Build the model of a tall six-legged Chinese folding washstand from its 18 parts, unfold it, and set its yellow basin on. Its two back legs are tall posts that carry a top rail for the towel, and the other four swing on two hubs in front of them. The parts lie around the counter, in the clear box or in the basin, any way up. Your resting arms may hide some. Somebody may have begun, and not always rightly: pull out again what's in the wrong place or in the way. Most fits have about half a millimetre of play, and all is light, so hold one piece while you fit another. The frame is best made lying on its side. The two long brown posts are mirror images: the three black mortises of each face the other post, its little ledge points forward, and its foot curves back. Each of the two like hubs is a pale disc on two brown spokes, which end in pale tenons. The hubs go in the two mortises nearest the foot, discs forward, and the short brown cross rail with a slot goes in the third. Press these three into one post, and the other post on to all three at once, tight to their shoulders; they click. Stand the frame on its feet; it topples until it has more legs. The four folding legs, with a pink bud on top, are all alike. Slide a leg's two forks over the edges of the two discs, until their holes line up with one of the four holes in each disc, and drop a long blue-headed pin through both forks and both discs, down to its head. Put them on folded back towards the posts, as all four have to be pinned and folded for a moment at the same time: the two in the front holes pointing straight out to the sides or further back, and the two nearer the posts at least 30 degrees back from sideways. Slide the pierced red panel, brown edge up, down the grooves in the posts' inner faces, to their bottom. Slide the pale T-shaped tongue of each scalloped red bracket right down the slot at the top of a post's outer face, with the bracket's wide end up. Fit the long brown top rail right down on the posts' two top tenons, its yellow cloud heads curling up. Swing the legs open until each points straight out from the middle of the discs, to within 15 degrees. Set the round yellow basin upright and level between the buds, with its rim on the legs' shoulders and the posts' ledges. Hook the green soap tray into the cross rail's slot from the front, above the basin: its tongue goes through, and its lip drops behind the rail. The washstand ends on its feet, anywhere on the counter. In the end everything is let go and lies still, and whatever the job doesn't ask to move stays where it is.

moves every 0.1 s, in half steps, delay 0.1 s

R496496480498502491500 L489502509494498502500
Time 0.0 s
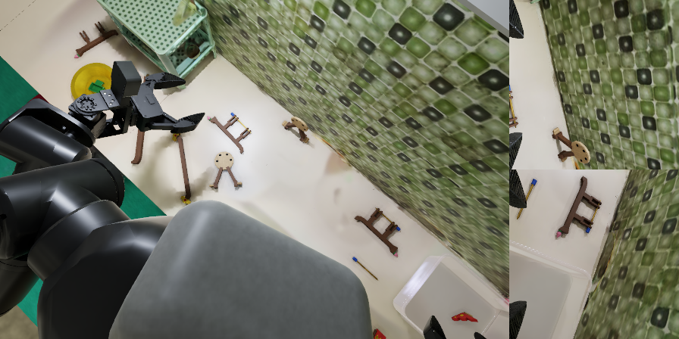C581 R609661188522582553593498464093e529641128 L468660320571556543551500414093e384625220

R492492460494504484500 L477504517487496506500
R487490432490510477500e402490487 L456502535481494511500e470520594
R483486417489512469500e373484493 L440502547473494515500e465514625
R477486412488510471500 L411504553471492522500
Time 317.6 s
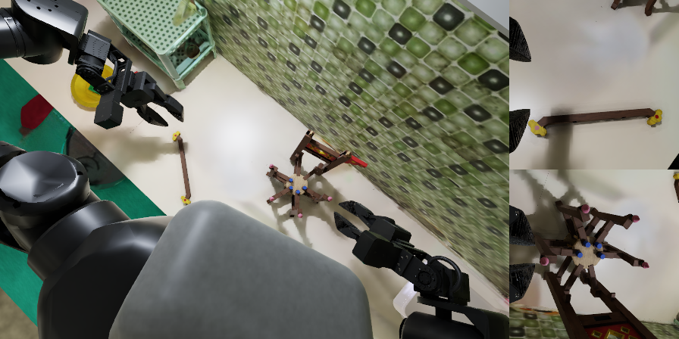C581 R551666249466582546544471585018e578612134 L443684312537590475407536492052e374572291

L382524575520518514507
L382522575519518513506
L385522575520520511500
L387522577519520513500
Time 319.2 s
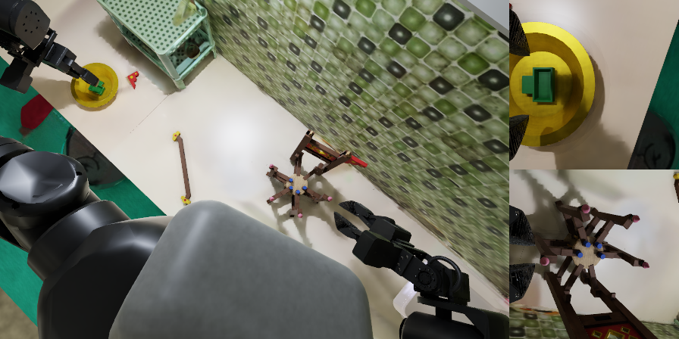C581 R552667249466582546544471585018e578612134 L370701352500600500409500542061e377577296

L503498503
L503498503
L503498503
L503498503
L503500503
L503500503
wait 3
L503510503
L503522503
L502538499
L497548497
L496546495
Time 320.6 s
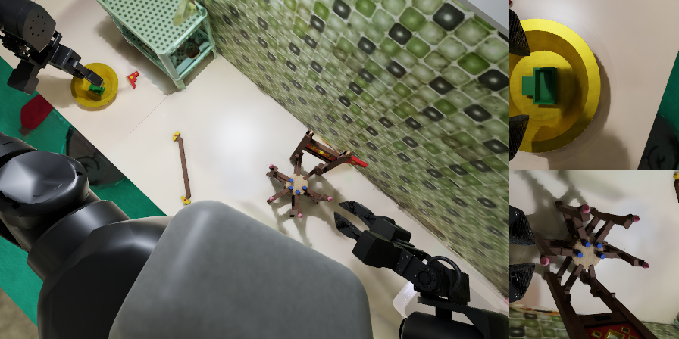C581 R552667249466582546544471585018e578612134 L372705353501600501409500542061e379580298

L495540494
L493528495
L495520494
L496510495
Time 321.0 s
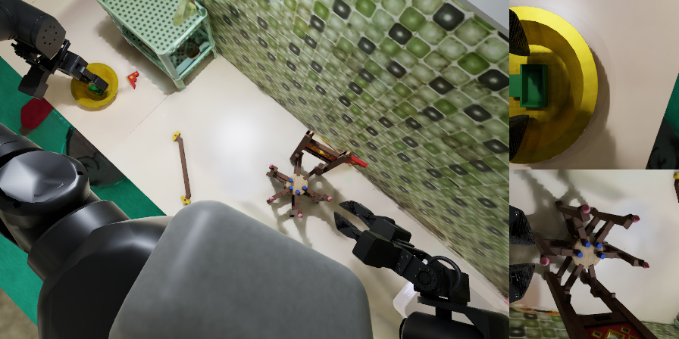C581 R552667249466582546544471585018e578612134 L371712353500600501409500542061e381583301

L496504495
L496502495
L497502497
L497502497
L497500497
L499500496
L499500496
L497500497
L497500497
L497500497
L499502496
L499502496
L497500497500498500460
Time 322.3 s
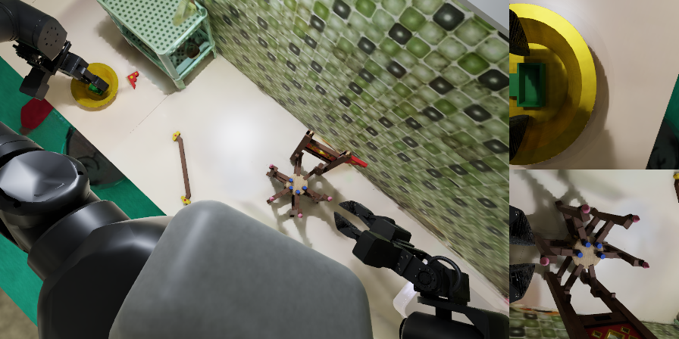C581 R552667249466582546544471585018e578612134 L371713353500600501409500542061e381584302

L497500497500498500460
L497500497498500501460
L500500500500500500460
L500498500500500500460
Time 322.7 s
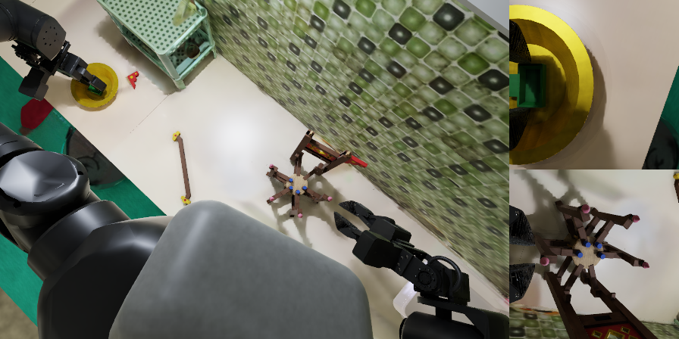C581 R552667249466582546544471585018e578612134 L371713352500600500409500541045e381584301

L500498500500500500460
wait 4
L500488500
L500476500
L514454498502496499490
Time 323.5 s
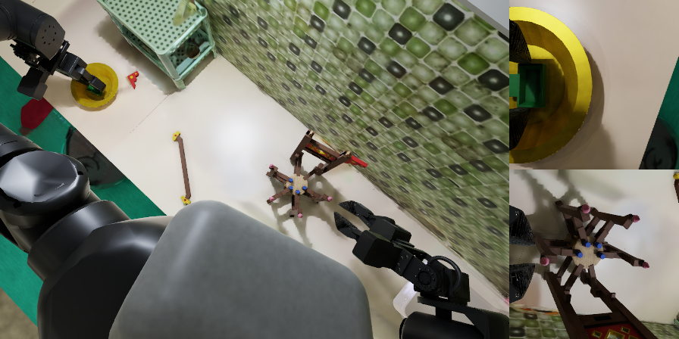C581 R552667249466582546544471585018e578612134 L371711352500600499409500541045e380582301

L529438494502492499490
L559428483502482499490
L581426475502474499490
L609440464502470496490
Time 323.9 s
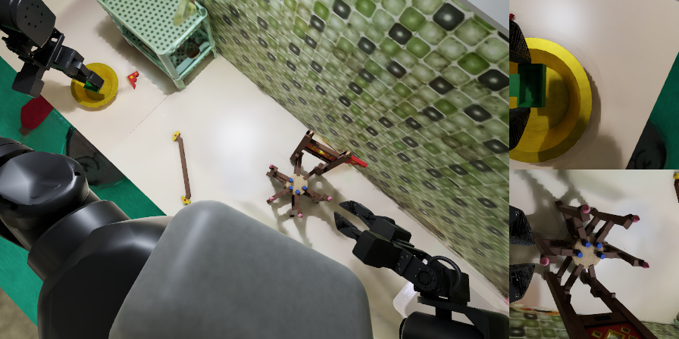C581 R552667249466582546544471585018e578612134 L378699348498600499405499531045e376577295

L617454458503464497490
L626476450500462497490
L626494444500460497490
L621520438499462498490
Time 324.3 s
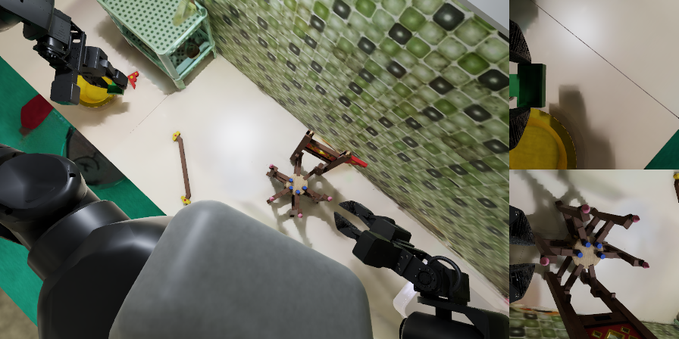C581 R552667249466582546544471585018e578612134 L402691341500600501400500504045e372574288

L615538435497464500490
L605558441496468498490
L598570445496474498490
L567562455497482500490
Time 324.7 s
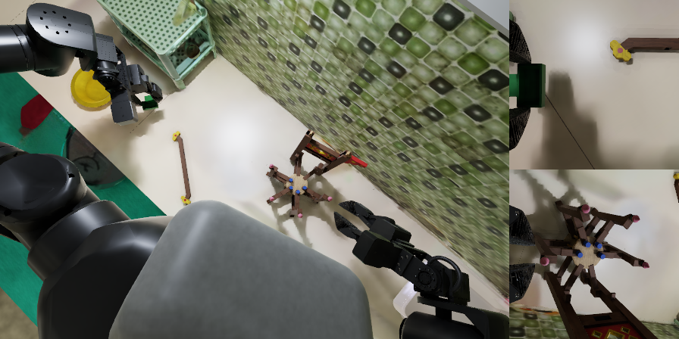C581 R552667249466582546544471585018e578612134 L423699331500600502403500477045e373577290

L551550461496488498490
L523528480497492500490
L508512488
L499502493
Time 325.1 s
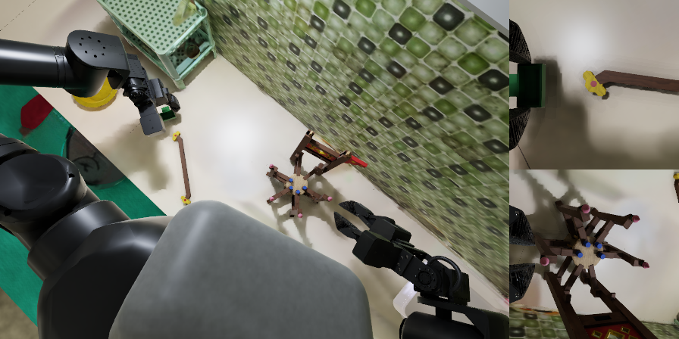C581 R552667249466582546544471585018e578612134 L432707327500600501405501469045e377581296

L498502494
L498502494
L496504495
L496504495
L498502494
L499502496
L497502497
L497502497
L497502497
L499502496
L499506496504500502490
L497508497511502504490
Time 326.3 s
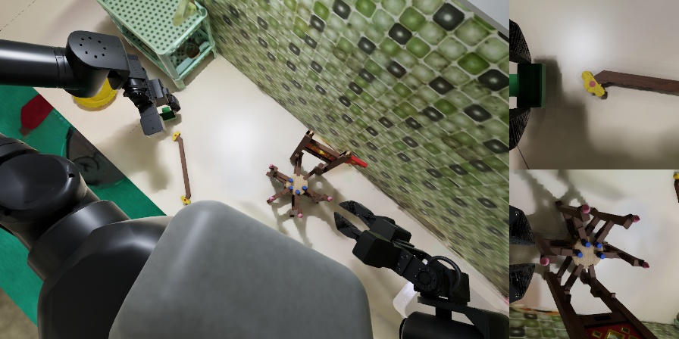C581 R552667249466582546544471585018e578612134 L432707327500600502405501469045e377581296

L499514490515502505490
L502518487519502507490
L504520483518502506490
L503520482512502505490
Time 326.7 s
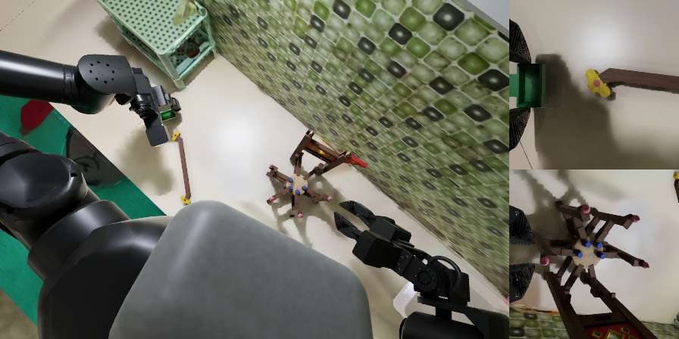C581 R552667249466582546544471585018e578612134 L432709328496599516405501470045e378582297

L498518486505502503490
L501514489
L499506496
hold
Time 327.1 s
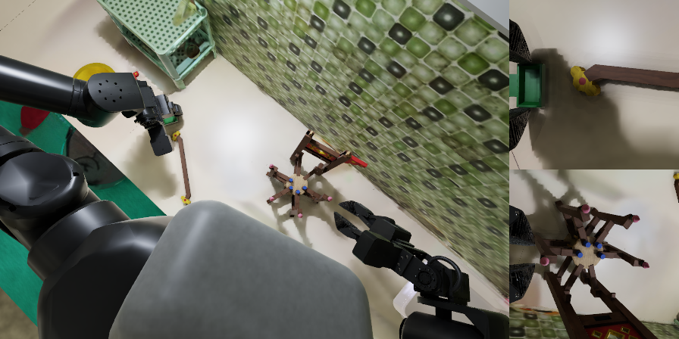C581 R552667249466582546544471585018e578612134 L432712326495598520404501471045e379584299

hold
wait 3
L499502498500500500525
L499502498500500500525
L499500498501500502522
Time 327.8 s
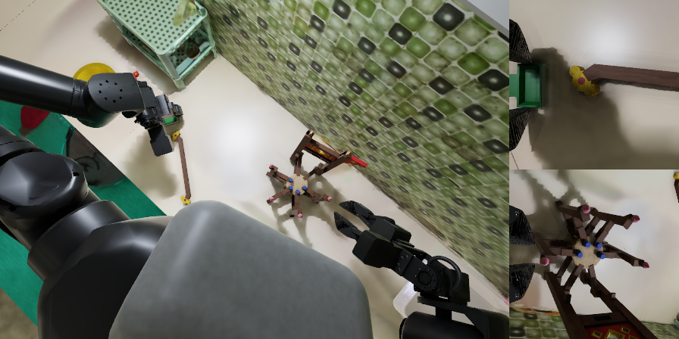C581 R552667249466582546544471585018e578612134 L432712326495598520404501471053e379584299

L500500500501500502510
hold
L503500497
hold
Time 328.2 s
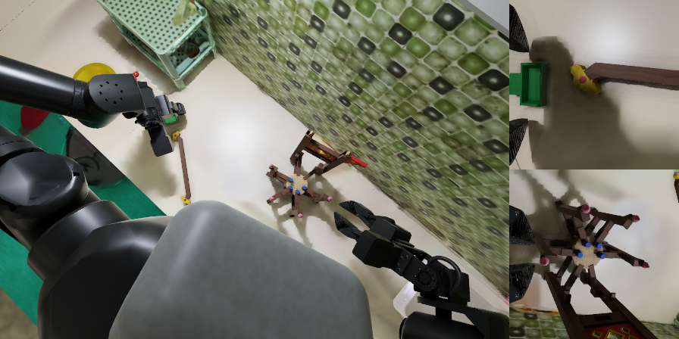C581 R552667249466582546544471585018e578612134 L432712326494598520404500471069e379584299

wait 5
L502490499
L502482496
L500466497500498497500
L500452497502494496500
L487440498508482491493
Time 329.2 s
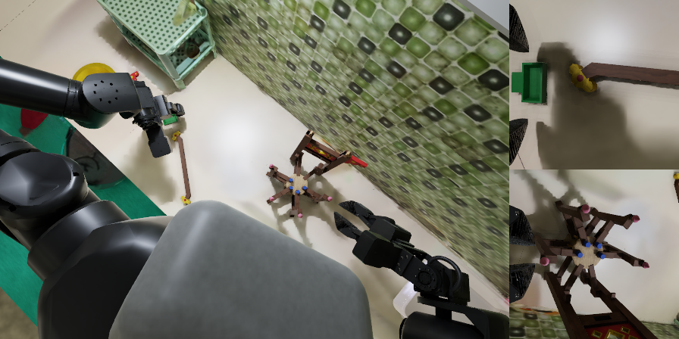C581 R552667249466582546544471585018e578612134 L431708324494598519405500470069e377582296

L478434493511472485493
L454436490515458484481
L443438489520448483484
L431452488525442483478
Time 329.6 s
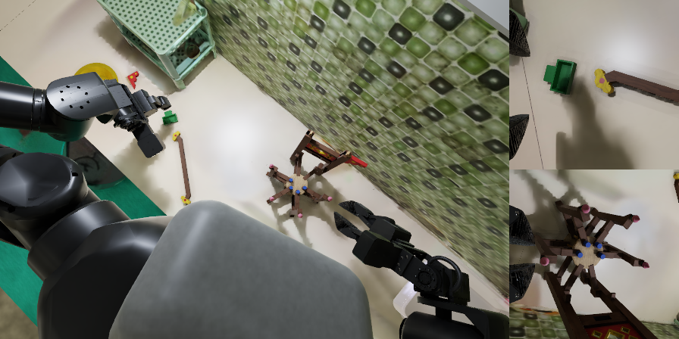C581 R552667249466582546544471585018e578612134 L425695324498596528415514449056e370574283

L428464490528442484485
L428478493528444484481
L431484499531444484487
L435490501531448481483e480552401
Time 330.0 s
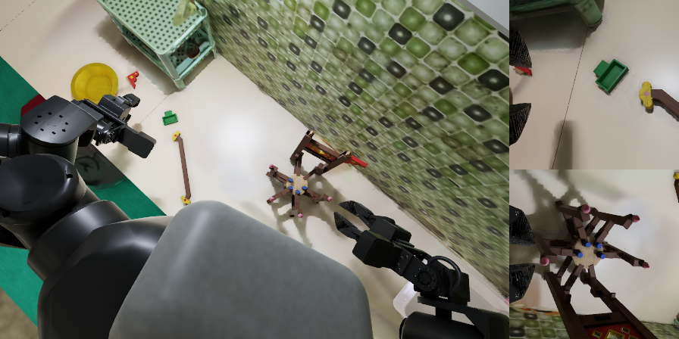C581 R552667249466582546544471585018e578612134 L411687324494588548444537426034e365573267

L439494500533450477488e484560374
L433500505537450476491
L430510505537452476500
L429530503537456476500
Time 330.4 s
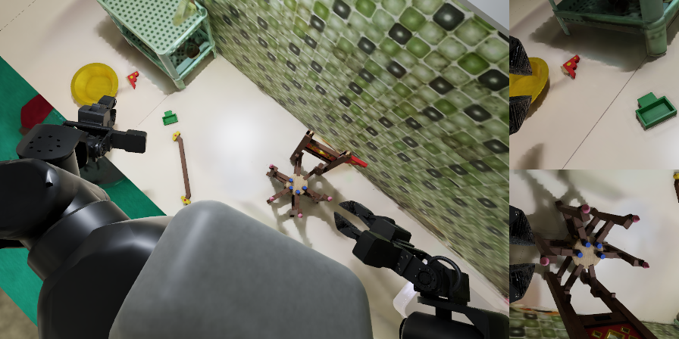C581 R552667249466582546544471585018e578612134 L399685326488574566478563425020e363585244

L427544505541458478500
L430562502538462483500
L436572500534468487500
L452562499525478489500
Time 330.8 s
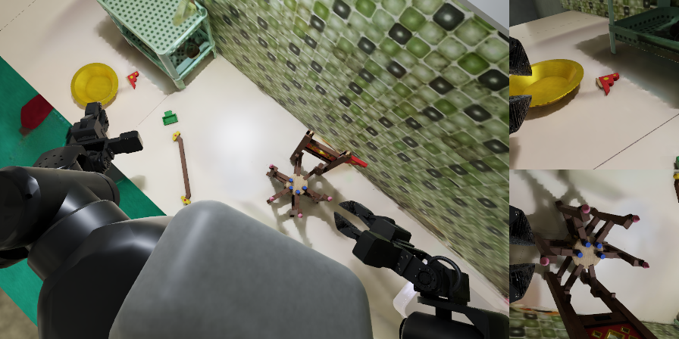C581 R552667249466582546544471585018e578612134 L385694328478555581506583445019e371602223

L462550499519484491500
L480524501510492496500e508522503
L490512498e496504511
hold
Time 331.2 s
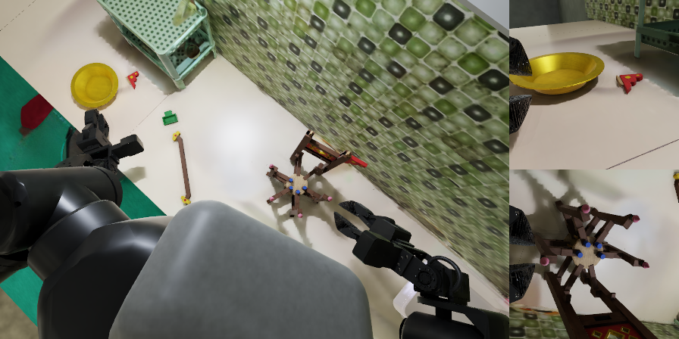C581 R552667249466582546544471585018e578612134 L379701328473547584515588455019e376611219

hold
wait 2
L495506507
L493512517
L491518532
